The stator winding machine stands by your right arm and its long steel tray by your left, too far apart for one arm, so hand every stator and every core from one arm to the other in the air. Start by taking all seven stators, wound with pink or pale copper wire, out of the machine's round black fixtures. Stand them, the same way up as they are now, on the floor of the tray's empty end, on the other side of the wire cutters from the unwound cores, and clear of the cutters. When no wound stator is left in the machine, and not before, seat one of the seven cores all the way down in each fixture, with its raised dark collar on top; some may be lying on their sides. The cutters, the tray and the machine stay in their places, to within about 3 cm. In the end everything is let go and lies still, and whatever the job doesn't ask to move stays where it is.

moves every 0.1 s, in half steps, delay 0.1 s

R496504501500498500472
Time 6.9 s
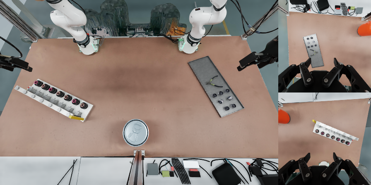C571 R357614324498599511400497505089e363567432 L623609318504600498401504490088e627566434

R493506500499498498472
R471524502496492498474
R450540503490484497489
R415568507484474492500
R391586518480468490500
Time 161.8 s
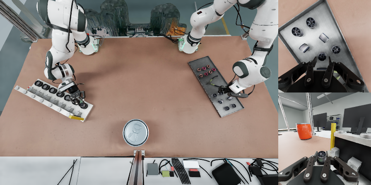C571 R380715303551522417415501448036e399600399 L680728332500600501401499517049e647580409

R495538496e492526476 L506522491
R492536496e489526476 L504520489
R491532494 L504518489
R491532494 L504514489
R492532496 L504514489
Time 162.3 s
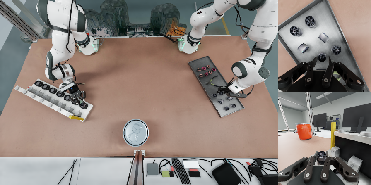C571 R380716303551521417414502448036e398601398 L680730332500600501401500517049e647581409

R495532496 L504512489
R493532498 L504512489
R496530498 L503510490
R497528500 L504506492
R497524502 L502502496
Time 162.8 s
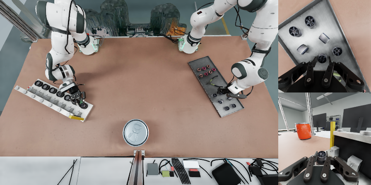C571 R380717302551521416414501449036e397601397 L681731331500600500401500517049e648582407

R498514504
R498514504
R498514504 L500496503
R498514504 L500496503
R498514504 L500496503
R498514504 L500496503
R498514504 L500496503
R498514504 L500496503
R498514504 L500496503
R498514504 L498496501
R498514504 L498496501
R498514504 L497496502
R498514504 L498496501
R498514504 L500496503
R498514504 L498498504
R498514504 L498498504
R498514504 L498500504
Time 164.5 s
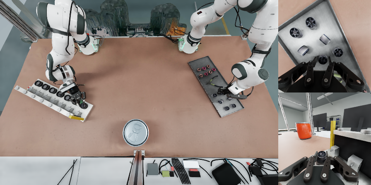C571 R380718302551520416415500448036e397603396 L681732330500600500401500517049e648583407

R498514504 L498500504
R498510504504498502526 L498500504503500500460
R498506504504498502526 L498500504503500500460
R498502504504498502526 L500498503500500500460
R498498504504498502518 L500498500500500500464
R501486504504498502506 L500498500500500500464
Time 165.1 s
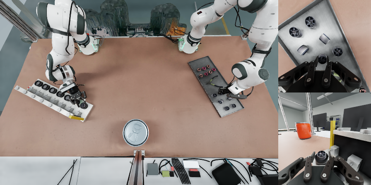C571 R379719302551521416414500448059e397603396 L681731330499600501401499517036e648582407

R504472502 L500496500500500500464
R507450502 L500482500
R510430503 L500468500
R527420509502494499500 L496450501
R542414516502492496500 L490438500
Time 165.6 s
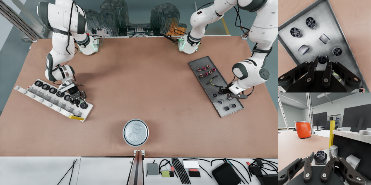C571 R378718302550522417415498448062e398602397 L681730330499600501401499517036e647581408

R573424533504486495500 L462440503
R597434545505482494500 L435450507
R618442553504478495500 L391464512
R632446558505476496500 L358474515
R637446561503474498500e514440575 L332478517
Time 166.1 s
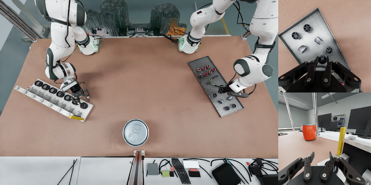C571 R392710305558522421420499441062e400595405 L671720330498600501402498519036e642576414

R639446560502472499500e514444575 L325478518
R637448561502472499500 L325476518499496496490
R633452562502472499500 L331476516496496495490
R629454560502474499500 L335476515496496495490
R628454559502474499500 L337476514495496494490
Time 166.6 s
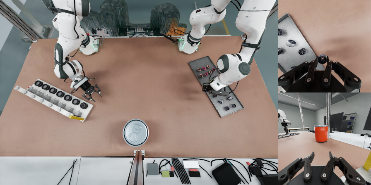C571 R419707313570523432430499428062e406590414 L635717333497600502402497519036e632572420

R630456559500474497500e502462556 L337476511495496494490
R632458558500472497500e506468554 L337476511497496492490
R634462557502472499500 L336476509498496494490
R633466552502472499500 L338478508498496494490
R636468550502472499500 L336476502498496494490
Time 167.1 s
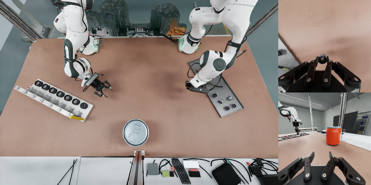C571 R443704322580522444443499418062e410588422 L601713337497600502402497519036e623570424

R635470548502472499500 L336476496498496494490
R634472547503472500500 L333476492498496494490
R634474547503472500500 L329482487498496494490
R632478545503470500500e524504532 L325490485498496494490
R632482545503470500500e530512530 L321496483498496497490
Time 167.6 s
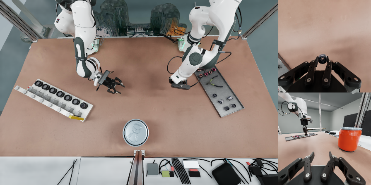C571 R468703331588521457456499410062e415589427 L568707342498600501402498519036e616570424

R632488545504470502500 L321500480
R634496544505470504500 L323502479
R631498541506472505500 L337502478499494496490
R626498537506472505500 L351504475499494496490
R613496530505476504500 L381508472499494496490
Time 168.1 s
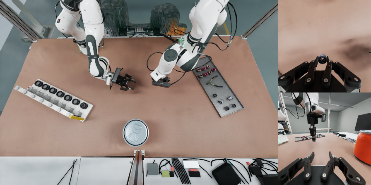C571 R493701340594520472472498404062e420592431 L536703345498600501402498519036e607575419

R601494524505478504500 L405510471496494495490
R590494512505484504500 L440514470496494495490
R582494505505486504500 L463514471496494495490
R577492499505490504500 L481514472496494495490
R572492496504492505500 L489512473496494495490
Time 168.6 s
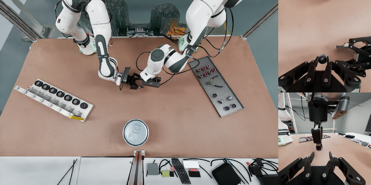C571 R510701343596520481481499402062e425597432 L521702345498600502402497519036e601580415

R562492493504494505500 L493512475496494495490
R557492492504496505500 L493512475496494495490
R544490495505498504500 L492514476495494496490
R534490495 L492514476495494496490
R523488497 L493514480498496497490
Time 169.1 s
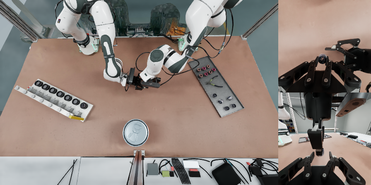C571 R519702342596521483483499402062e428601431 L521702344498600502402498519036e600580414

R516488498 L492512486
R512486499 L494506492
R510486497
R510484497 L500496503
R510484497 L502494503
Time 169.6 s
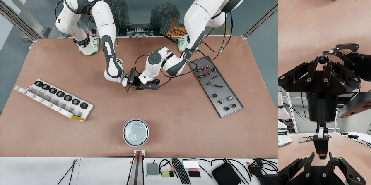C571 R520702342596522483483499401062e428602431 L520705341500600501401499517036e599583411

R509486498 L505494504
R506490501 L505496504
R501494502 L507496502
L507496502
R497502502 L507496502
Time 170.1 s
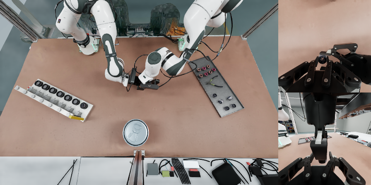C571 R522700341596522483482501402062e428601432 L520704341500600501401499517036e599583411

R495502504 L507496502
R497502502 L505496504
R497502502 L505498504
L505500504
L505500504
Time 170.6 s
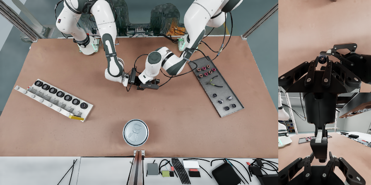C571 R522700342596523483483500401062e428601432 L520704341500600501401500517036e599582412

L504502502
hold
hold
hold
hold
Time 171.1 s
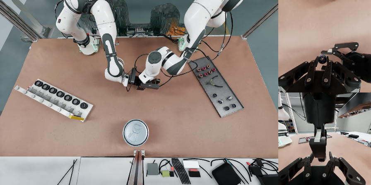C571 R522700342596523483483500401062e428601432 L521704341500600501401500517036e599582412

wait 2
R500498500499500498460
R500496500499500498460
R500496500499500498460
R500496500499498498460
R501496502499498498465
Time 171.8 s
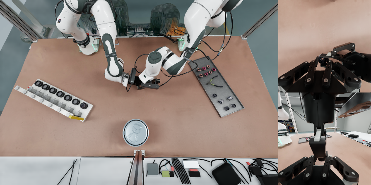C571 R522700342596523483483500401036e428601432 L520704341500600501401500517036e599582412

R501496502499498498465
R501496502499498498465
R501496502
hold
hold
R502498503
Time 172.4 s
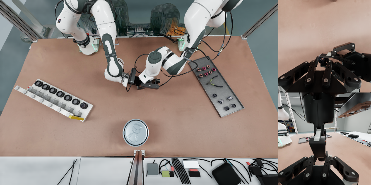C571 R521700341596523483483500401036e428601432 L520704341500600501401500517036e599582412

R502498503
R502498503
R502500503
R502500503
R502500503
R502500503
R502500503
R502500503
R502498503 L500502500500500500514
R502498503 L500502500500500500514
L500500500500500500514
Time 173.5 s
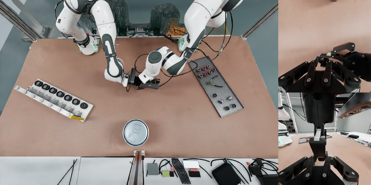C571 R522700342596522484484500401036e428601432 L520704341500600501401500517038e599582412

L500500500500500500509
R494508492 L498490501
R493512490 L498480501
R493516490 L498464501
R493522490 L498446501
R493522490 L503440500
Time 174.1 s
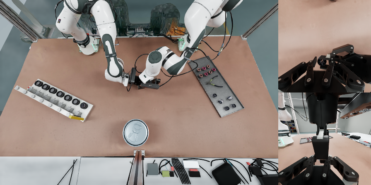C571 R522700343597521486485500401036e428601432 L520703341500600500401500517050e599582412

R494522492 L508442501
R480520490501506502490 L534458499
R468518487501508502490 L559476498
R429512479501514502490 L605496496
R395502472500520500490 L639510497
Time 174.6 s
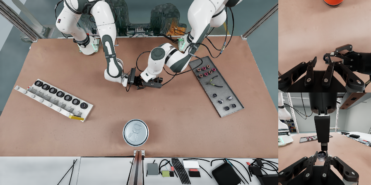C571 R520703343596523485484500401036e428601432 L525697339500600499401501517050e602579415

R357486463500528497490 L664516498
R329468460501532494490e436424491 L677516498
R313452459500536493490e424414493 L680514502
R307444461498538491490 L678512503
R307442464498538491490 L674512504
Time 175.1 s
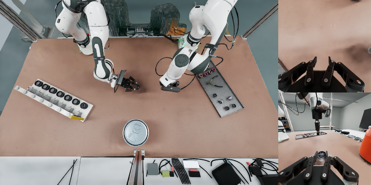C571 R498706337593526475474499403036e424597430 L553702335501600501401501517050e611574418

R307446468500538493490 L670512502
R310456468500538493490 L667512498
R311462470500536493490 L666514497
R313470469500536493490 L665514495
R312474467498534494490 L662516495
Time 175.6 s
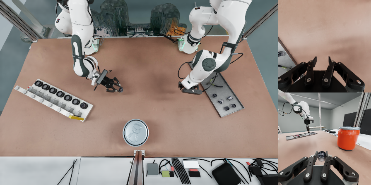C571 R459701330586525455453499412036e412586427 L593707332501600501401501517050e621571422

R313478466498534494490 L661516493
R313480466499532496490e464486479 L658516490
R315484468499532496490e472496476 L659516487
R315490468498530497490 L658520483
R316502466499530498490 L655524480
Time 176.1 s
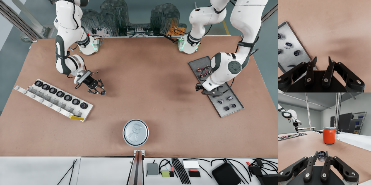C571 R424700323575523438436500423036e405584422 L627711330501600501401501517050e629571422

R314514463500528500490 L653530477
R311522463500528500490 L637532471
R310528461501528502490 L625530466
R315528462503526500490e498566421 L595526466
R324528460503526500490e495570424 L570522467
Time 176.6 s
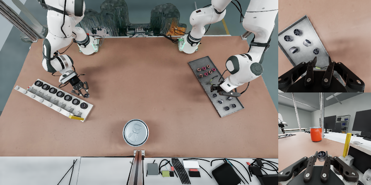C571 R390703318562521424423499437035e400588412 L658715329501600500401501516050e637573418

R347524458504522499490 L538514471
R367524458502520499490 L518510474
R401526462502514499490 L501504479
R426530466502512499490 L495502481
R453534471500510497490 L495502484
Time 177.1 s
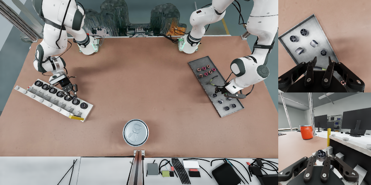C571 R365708315553523418416499446035e396597400 L666718327501600500401501516050e640575414

R469536473499508498490 L495502484
R477530477499508498490 L493502485
R479524479499506498490 L495502486
R477514477497506500490 L494504492
R475504477497508500490 L495502496
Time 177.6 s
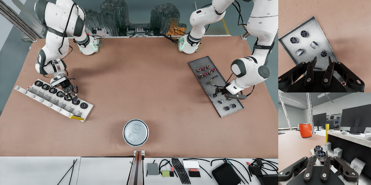C571 R363715315553524418416501446035e395602396 L666718325500600500401500517050e640576414

R475498477496508498490 L494500499
R476494478496508498490 L496498501
R476492478496510498490 L497498502
R474492479497510500490
R479496483499506498490
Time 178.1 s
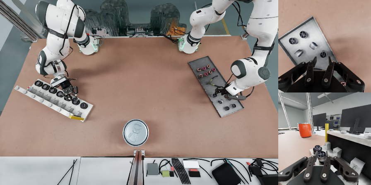C571 R362715313552523417415500447035e395604395 L665718325500600501401500517050e640576413

R487500490
R490502493
R495500496
hold
hold
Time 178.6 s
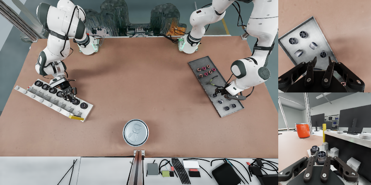C571 R360715311550522416414501449035e395605394 L665718325500600501401500517050e640576413

R501496502
R501496502
R502496503
R504498502
R504498502
R504498502
R504498502
R504500502
R502500503
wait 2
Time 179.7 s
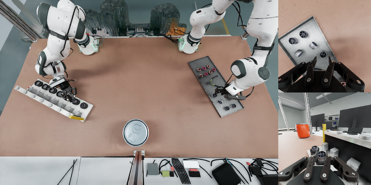C571 R360715311550522416414500449035e396605394 L665718325500600501401500517050e640576413

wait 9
L502502499
L503504498
R501504502 L502518496
R501506502 L502532496
R501512502 L504548495
R501516502 L504560492
